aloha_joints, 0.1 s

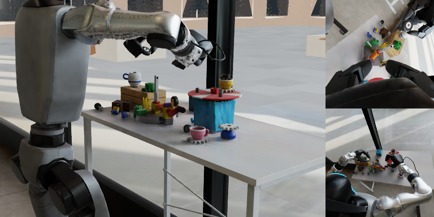R joints -64 -80 84 -3 27 -23 -32, 317 -114 214, 5 83 -56, 68 39 63, 23, tips -25 64 124, -24 93 117, -53 38 50. L joints -68 49 -41 -1 -40 65 -12, 336 47 224, -29 -81 -50, 95 -19 -24, 33, tips 22 62 122, 25 101 125, 50 39 48. Camera -589 -1060 372, 65 72 -22, 74 -67 1
[-1.189, 0.859, -0.721, -0.024, -0.701, 1.128, -0.212, 0.35, 0.022, 0.062, 0.122, 0.025, 0.101, 0.125, 0.050, 0.039, 0.048, -1.120, -1.394, 1.465, -0.048, 0.470, -0.406, -0.560, 0.24, -0.025, 0.064, 0.124, -0.024, 0.093, 0.117, -0.053, 0.038, 0.050]

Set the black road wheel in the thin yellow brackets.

[-1.303, 0.855, -0.995, -0.014, -0.458, 1.101, -0.213, 0.00, 0.022, 0.062, 0.122, 0.025, 0.101, 0.125, 0.050, 0.039, 0.048, -1.211, -1.488, 1.494, -0.059, 0.554, -0.231, -0.302, 0.30, -0.025, 0.064, 0.124, -0.024, 0.092, 0.117, -0.053, 0.038, 0.050]
